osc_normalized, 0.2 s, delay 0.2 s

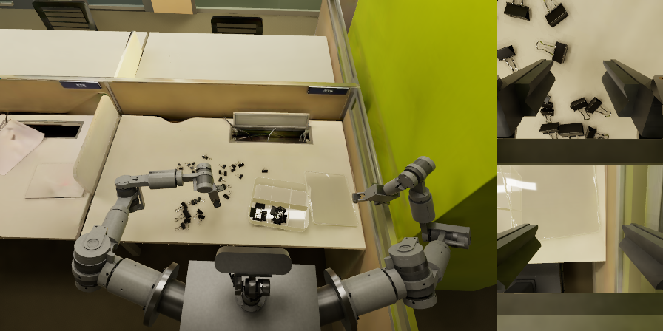R 402 -478 272, 24 3 -97, -4 -100 -4, 74. L 471 184 97, 9 -4 -99, -92 -40 -7, 48. Camera -178 8 1437, 54 1 -84, 4 -100 1

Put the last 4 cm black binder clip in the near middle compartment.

[0.000, 0.000, 0.000, 0.000, 0.000, 0.000, -1.00, 0.031, 0.331, -0.014, 0.010, 0.047, 0.194, -0.39]
